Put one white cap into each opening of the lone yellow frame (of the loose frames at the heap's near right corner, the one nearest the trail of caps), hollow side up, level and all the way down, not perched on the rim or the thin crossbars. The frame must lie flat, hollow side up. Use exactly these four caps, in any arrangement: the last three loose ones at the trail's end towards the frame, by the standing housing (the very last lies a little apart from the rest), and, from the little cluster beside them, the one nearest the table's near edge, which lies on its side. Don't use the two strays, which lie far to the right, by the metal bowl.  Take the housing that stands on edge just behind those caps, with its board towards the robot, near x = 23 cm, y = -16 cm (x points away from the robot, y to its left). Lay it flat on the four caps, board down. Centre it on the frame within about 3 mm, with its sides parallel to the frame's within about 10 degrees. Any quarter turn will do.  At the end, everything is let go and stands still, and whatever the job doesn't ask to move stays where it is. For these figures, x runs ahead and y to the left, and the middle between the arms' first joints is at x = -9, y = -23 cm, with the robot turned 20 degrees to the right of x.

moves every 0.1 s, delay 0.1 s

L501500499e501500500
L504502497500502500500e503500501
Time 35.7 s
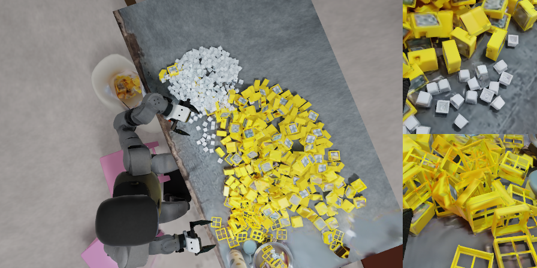C585 R516734176595528512513498401083e426720169 L498716279573559465460496408082e434711280

L508504494499504501500e505500503
L512506490499506501500e509500505
L515508485499508501500e511500506
L517510481499510502500e514500507
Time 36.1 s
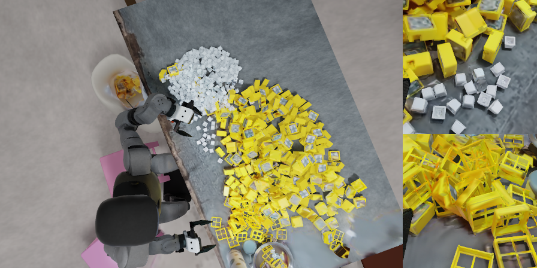C585 R516734176595528512513498401083e426720169 L500717277571560462457494410082e436711281

L519512478499512503500e516499508
L520515475500512504500e519498509
L519518472500513504500e519497508
L518520470501513505500e520496508
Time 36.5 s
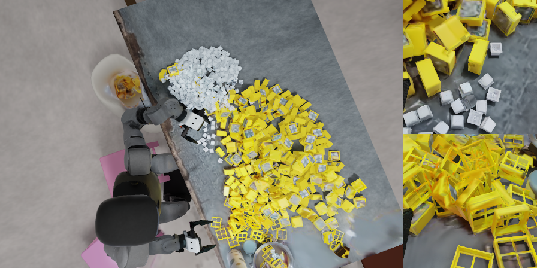C585 R516734176595528512513498401083e426720169 L507722269563562453446492416082e442711284

L516521469502513506500e522495508
L513523470504513507500e523494508
L510525471505512508500e522493507
L507528474506511508500e521492507
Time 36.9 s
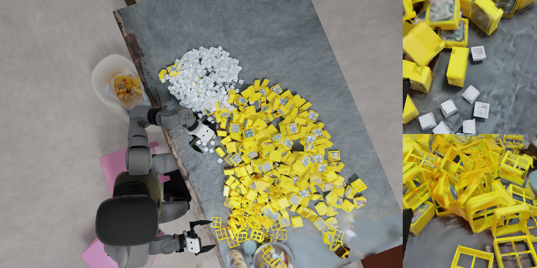C585 R516734176595528512513498401083e426720169 L513729259551567447435490425082e449710286

L503529477507510508500e520491506
L500530482508509508500e518490505
L498529487510508508500e518489505
L496529492511507508500e517488504
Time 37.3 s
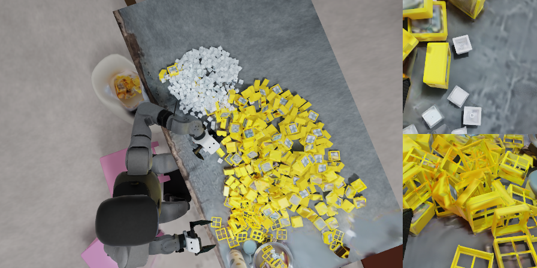C585 R516734176595528512513498401083e426720169 L514741252536578449427490433082e457706289

L494529497511505507500e515488504
L493528502511504507500e513488503
L493525506511503506500e512489503
L494521509511502505500e511489502
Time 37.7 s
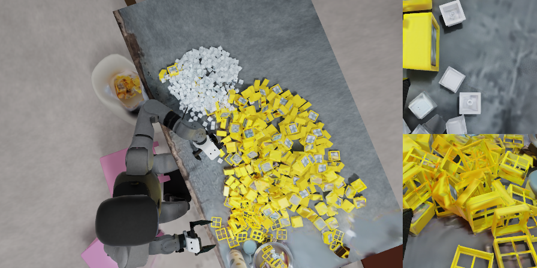C585 R516734176595528512513498401083e426720169 L511750252527587458424492435082e461702290

L494518511511501504500e509490502
L495515512510500503500e507491502
L496511511508500502500e505493501
L498507509506500501500e504494501
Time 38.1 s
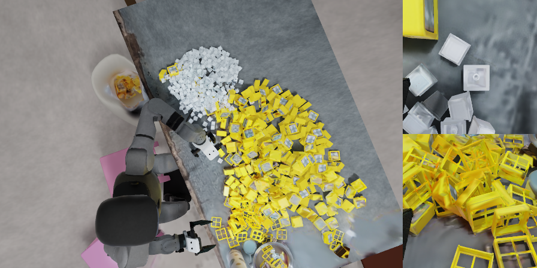C585 R516734176595528512513498401083e426720169 L508757256521593470424496435082e464699290

L501503505504500500500e503496501
L503499502e502497500
L504497501
L504496501
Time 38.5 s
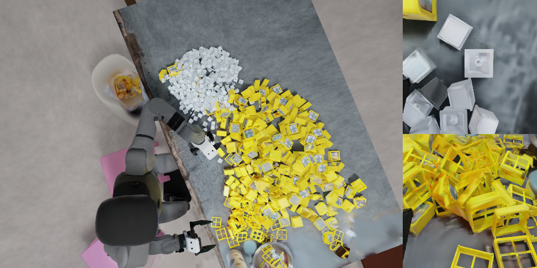C585 R516734176595528512513498401083e426720169 L507759258519595474424497435082e465698291

L505496501
L505496501
L504497500
L503498500
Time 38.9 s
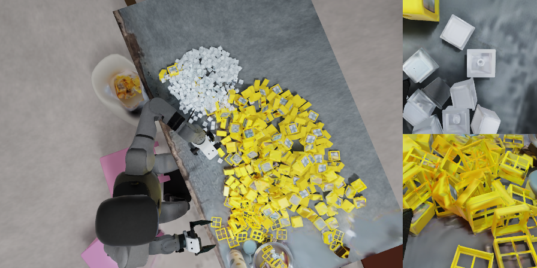C585 R516734176595528512513498401083e426720169 L508758258519595474424498435082e465698291

L502498500
hold
hold
hold
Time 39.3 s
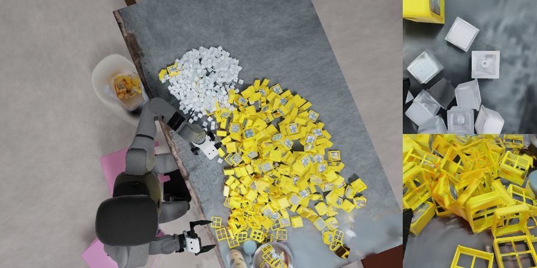C585 R516734176595528512513498401083e426720169 L508758258520594474424499435082e465698291

hold
L500501499499500500460
L500501499499500500460
L500502499500500500460
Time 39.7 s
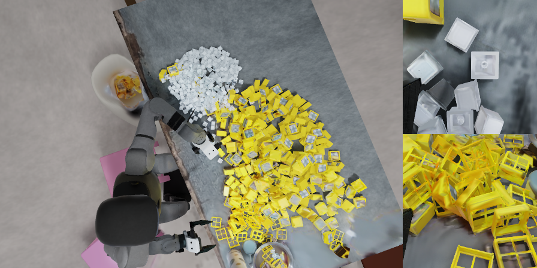C585 R516734176595528512513498401083e426720169 L508758258521594474424499435050e465698291

L500503500500500500479
L500505499500500501492
L500506498
L501508497
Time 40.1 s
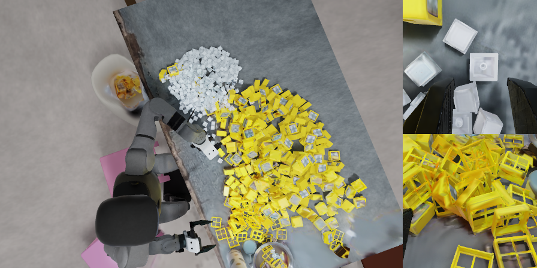C585 R516734176595528512513498401083e426720169 L508759258520594474424498435029e465698290

L501510498
L502511497
L503511497500501499500
L503509497
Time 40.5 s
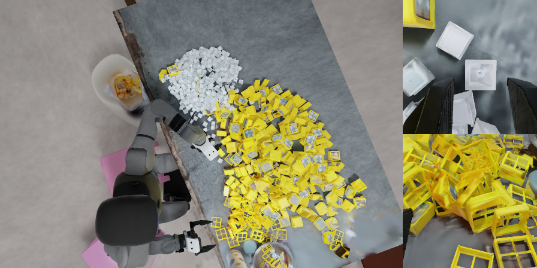C585 R516734176595528512513498401083e426720169 L508762257519594473424497435029e466701290

L503506499
L502503499
L501502499
L500501498
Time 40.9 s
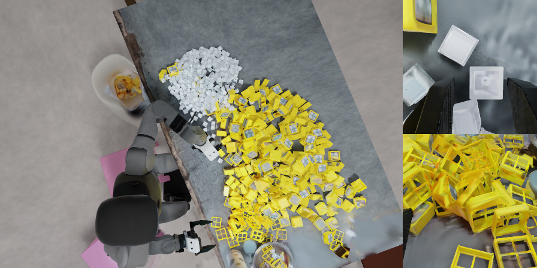C585 R516734176595528512513498401083e426720169 L509763257520594474424498435029e466702289

L501501498
L500501499500501500482
L500500500500501500482
L500500500500500500490
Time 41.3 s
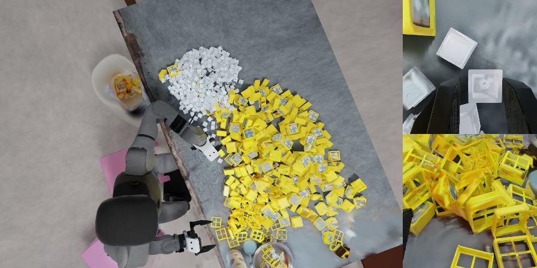C585 R516734176595528512513498401083e426720169 L509764256520594473423498436020e466702289

L500500500500500500495
L500500501501500500495
L500500500500500500495
L500500500500500501505
hold
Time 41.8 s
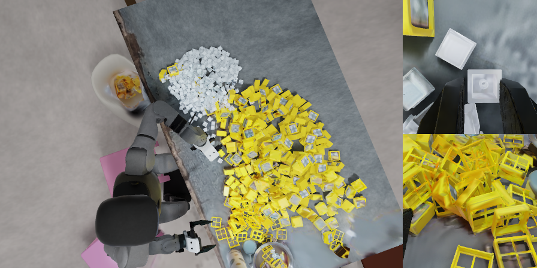C585 R516734176595528512513498401083e426720169 L509764256520594473423498436017e467702289

hold
hold
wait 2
L499496500
L499492500
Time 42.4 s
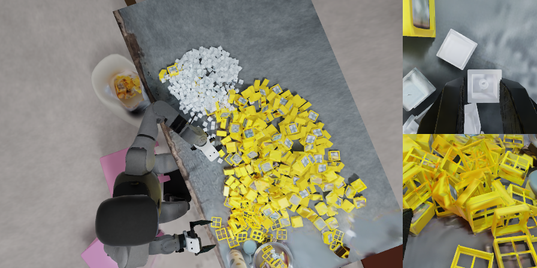C585 R516734176595528512513498401083e426720169 L509764256520594473423498436017e467702289

L498481497500502499500
L497474494500503499500
L501480481500514499500
L505490469500525500500
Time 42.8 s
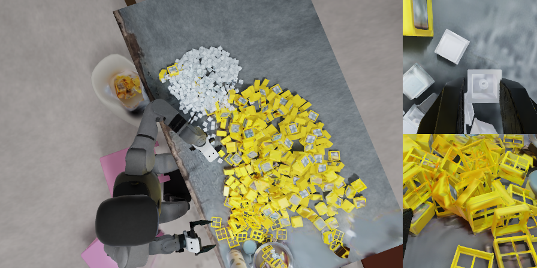C585 R516734176595528512513498401083e426720169 L509757254519594472420498440017e469700289

L506501460501535500500
L503508456502539502500
L503510455502541502500
L503510456503541501500
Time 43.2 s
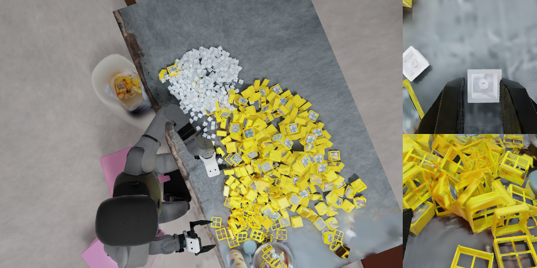C585 R516734176595528512513498401083e426720169 L512756239508594466403499475017e479700284

L504509458503541501500
L506508457502541500500
L507510463502537500500
L507512468501533500500
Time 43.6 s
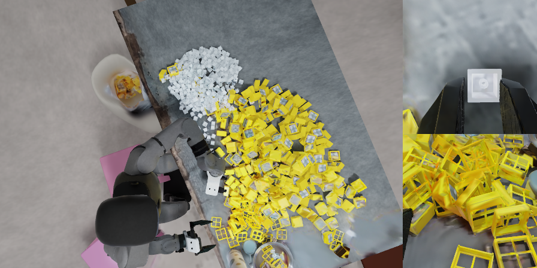C585 R516734176595528512513498401083e426720169 L514758221488594467404498530017e492702271

L506514483501520499500
L505515493501509499500
L504509501
Re500499495 L501504499
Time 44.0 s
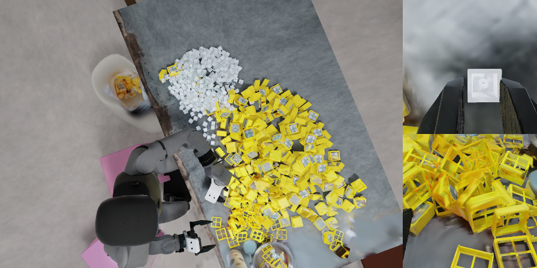C585 R516734176595528512513498401083e426720169 L516763217483594471411497545017e496703264

Re500499495 L502500499
L502499498
L502499498499501499514
L502499498499501499511
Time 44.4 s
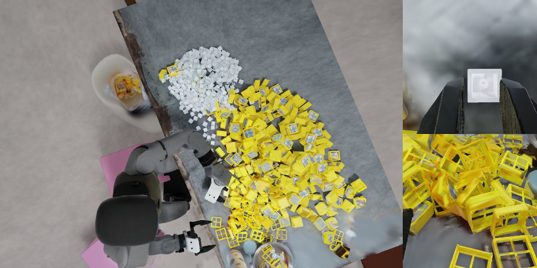C585 R516734176595528512513497401083e426720168 L516764217483594471411497545019e496704264

L501498498499501499506
L501498499
hold
hold
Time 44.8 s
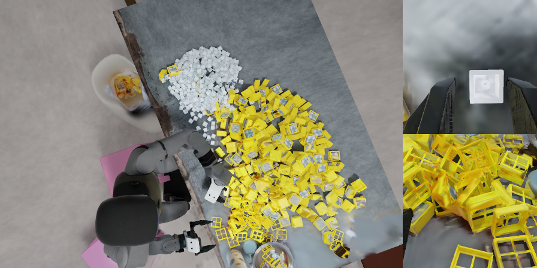C585 R516734176595528512513498401083e426720168 L516764217483594471411498546028e496703264

R500500500500500500460 L501487501499498500500
R500500500500500500460 L501476502499496500500
R500500500500500500460 L499480513495481498500
R500500500500500500478 L495491521490468497500
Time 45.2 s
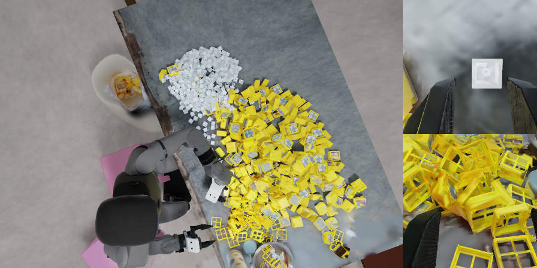C585 R516734176595528512513498401044e426720168 L517760218486594469409500542028e495702267

R500500500500500500491 L495499528487458496500
L497498525486457495500
L501497525486457494505
L502497527486457493505
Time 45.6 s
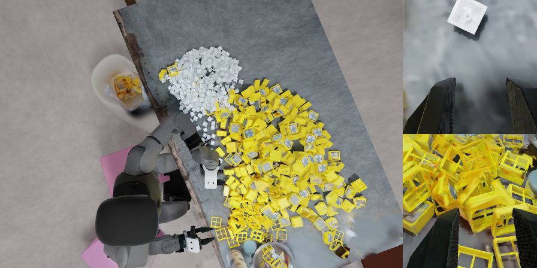C585 R516734176595528512513498401029e426720168 L514761229507589456400505494029e482705280

L505495525487456493500
L508493523489456493500
L512490517491455493500
L512491514493455494500
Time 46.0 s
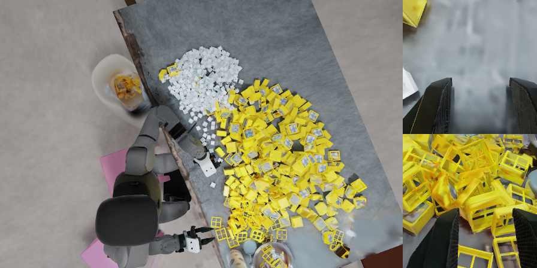C585 R516734176595528512513498401029e426720168 L514761237538582456418507443032e466709285

L512491510495455496500
L511492511497455498500
L509493510497455499500
Re500499494 L507495511498455500500
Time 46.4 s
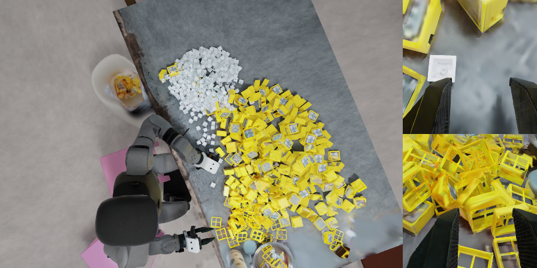C585 R516734176595528512513498401029e426720168 L521757240564575483468505405032e459721274

Re500499494 L506496511498455500500
L505498511498456500500
L504498510498459500500
L505497509499462499500
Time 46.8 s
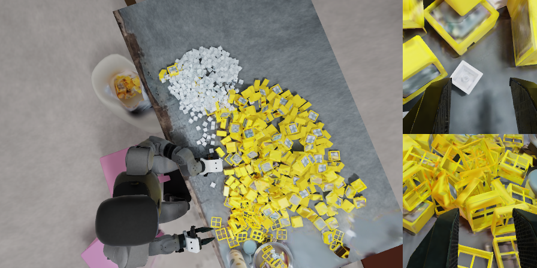C585 R516735176595528512513498401029e426719167 L524755242566574511516501401032e458730259

L503498505500472499500
L501499502500480500500
L499500499501491500500e500500483
L498500495e498500488
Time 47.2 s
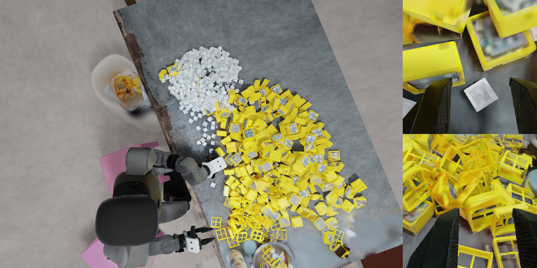C585 R516735176595528512513498401029e426719167 L526754245559574533549500413032e460731248

L498500496
L498500495
L498500493
L498500492499503500500
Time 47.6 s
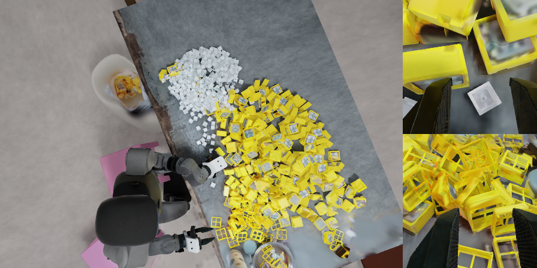C585 R516735176595528512513498401029e426719166 L526754246557574536552501414032e460731246

L498500494
L499500496
L499500497
hold
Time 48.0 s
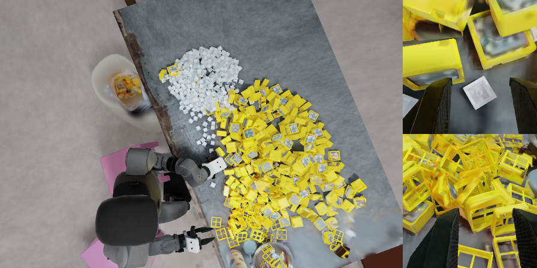C585 R516735176595528512513498401029e426719166 L526754245558574534550501413032e459731246

hold
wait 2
R501500503501499500500e502501499
R505501512503495500500e507504497
R509502526506490501500e514507493
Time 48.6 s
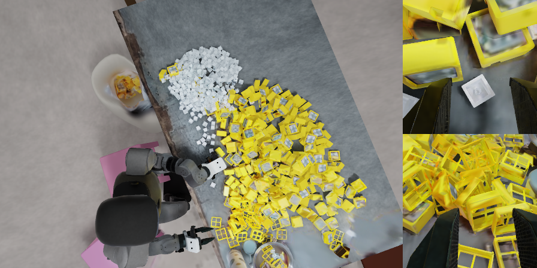C585 R516735176595528513514498401029e427720166 L526754245558574534550501413032e459731246

R511504541508485502500e522510490
R510507554510480504500e529511488
R508508563509476505500e536511487
R503511569507472507500e542510486
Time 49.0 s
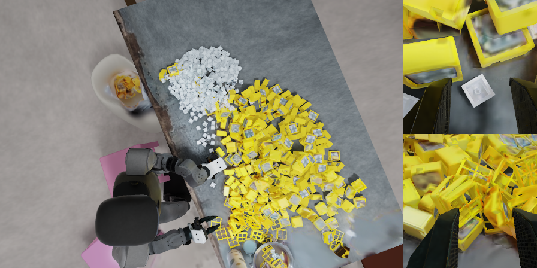C585 R521734191591526533533507406029e435723162 L526754245558574534550501413032e459731246

R496514569503470509500e547506485
R489519565499469511500e550502486
R484524557494469512500e551497487
R482529545489471512500e551492489
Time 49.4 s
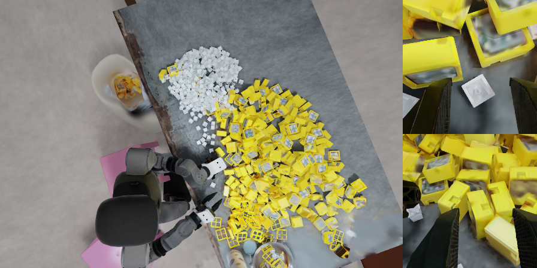C585 R521738214571531564563512424029e452725157 L526754245558574534550501413032e459731246

R482534530484474511500e550487491
R486536515480479510500e546483492
R491535502479483509500e542480494
R497531491479488508500e537478495
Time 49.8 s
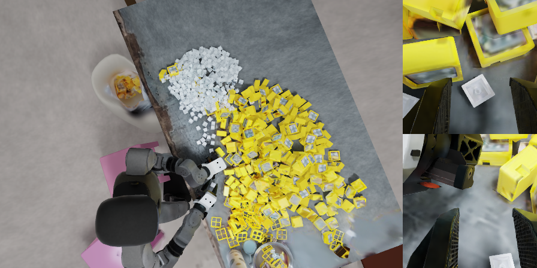C585 R515749224542553574585507447029e471719153 L526754245558574534550501413032e459731246

R502526483480492506500e531478496
R506520481482495505500e525481498
R508513483486497503500e518485499
R508506488491499501500e512490500
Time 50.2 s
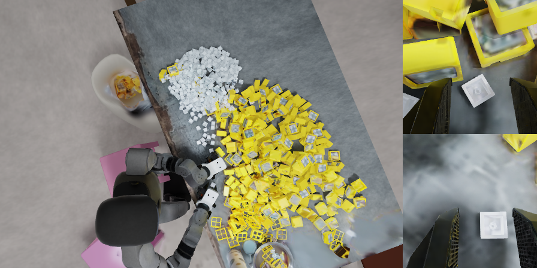C585 R515757219531571563589502454029e480713151 L526754245558574534550501413032e459731246

R508501493496501500500e506494500
R508497497
R509495499
R510494499
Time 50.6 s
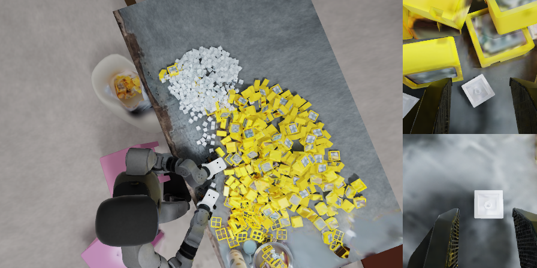C585 R515759217529574561589502455029e482712151 L526754245558574534550501413032e459731246

R510494499
R510494499
R508495499
R506497499
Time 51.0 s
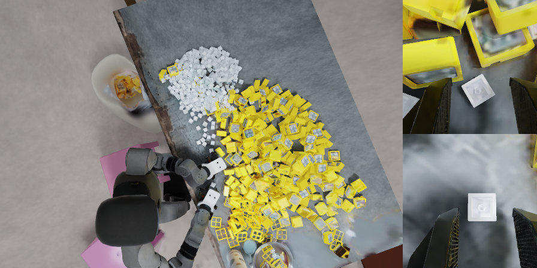C585 R516758217530573561589501454029e482712151 L526754245558574534550501413032e459731246

R503498500
hold
hold
hold
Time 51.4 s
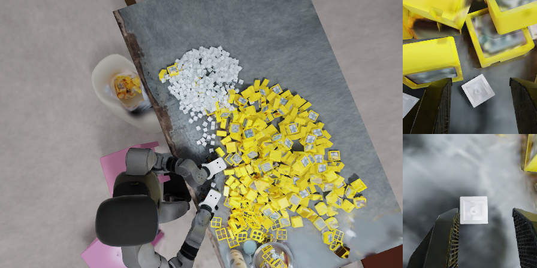C585 R517758217531573561589500454029e483712152 L526754245558574534550501413032e459731246

hold
R498506504 L500509501
R497512507500499500500 L501518502
R498515507 L501523502
R499516505499498499500 L501522503
R499513503 L501516502
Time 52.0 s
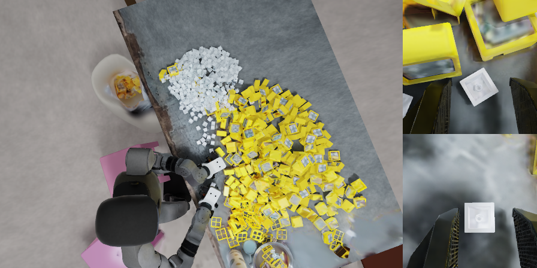C585 R517760219531573561589500454029e483713153 L526760245558574533550500413032e458731247

R499510502 L501511502
R499505501 L501505502
R498503502 L500503502
R497502502 L500501502
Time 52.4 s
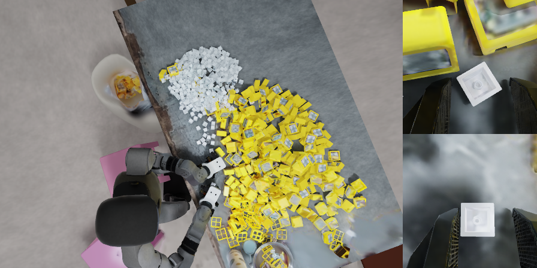C585 R518763219531573560589499455029e483714154 L526763245558574533550500413032e457731247

R497502501 L500501502
R497502501501499501483 L500501502501500500479
R498502501501500501483 L500501502501500500479
R499501501500500500490 L500501502501499500488
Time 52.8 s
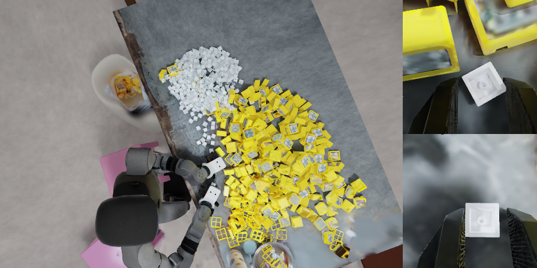C585 R517763220530573561589500455018e483714154 L526763245558574533550500413024e457731247

R499501500500500500495 L499501501501499500489
R499501500500500500495 L499501501500500501489
R499501499500500500495 L499500500500500501489
R499497499499500500505
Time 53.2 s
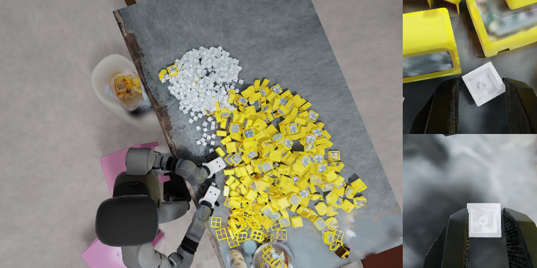C585 R517763220531573562589500455018e483714154 L526763245559573534550500413024e457731247

R499492499
R500482496500502501500
R503473494501506500500
R505476483501516500500
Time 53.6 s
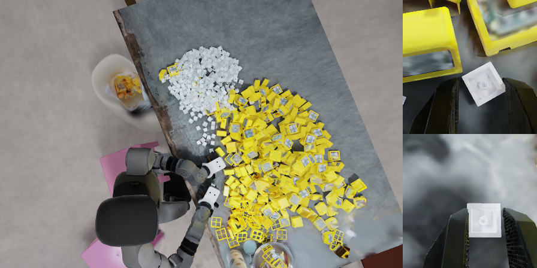C585 R516761218531574560589500454018e482714153 L526763245558574534550501413024e457731247

R506484474501525500500
R507491462501534500500
R510491457501538499500
R512490454501541498500
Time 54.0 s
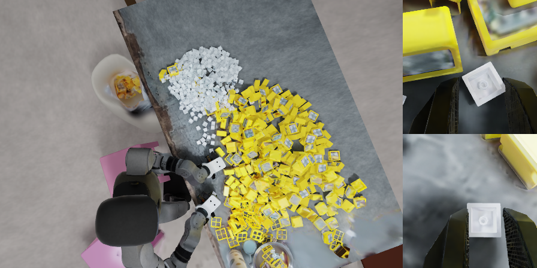C585 R518757208548574547570500429018e475715149 L526763245558574534550501413024e457731247

R512490453501541498500
R512490453502542497500
R511491453502541498500
R509492457502538498500
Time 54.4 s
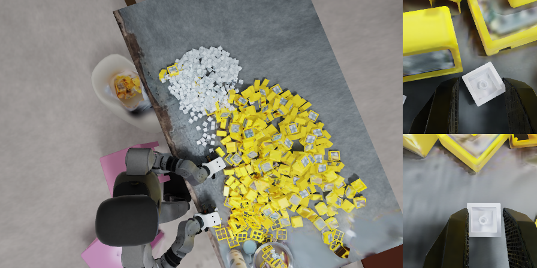C585 R520756191565574517527498404018e465718148 L526763245558574534550501413024e457731247

R508494461501534499500
R505502476501522499500
R502510487501511499500
R500510494500504500500
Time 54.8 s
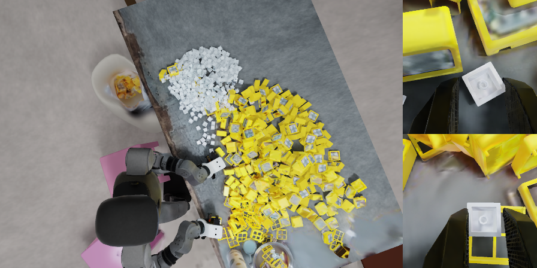C585 R523755180568573494492499400018e460721150 L526763245558574534550501413024e457731247

R500505498
hold
hold
hold
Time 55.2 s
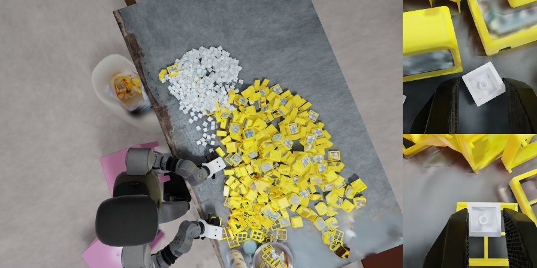C585 R522757178568573492490498401018e459721150 L526763245558574534550501413024e457731247

R501502503 L500496500
R501505503 L499491499
R501506503 L498479499500501499490
R501506502 L497469499500502499490
R500506501 L498477498500515499490
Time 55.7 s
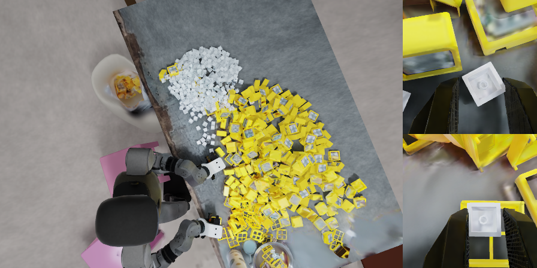C585 R523759179568573492490499401018e459722151 L525758245558574534549501413024e457731249

R500506501 L498489497499527499490
R500505500 L497501497500538498490
R499506501 L496505493498542499490
R501506501 L495506492498543499490
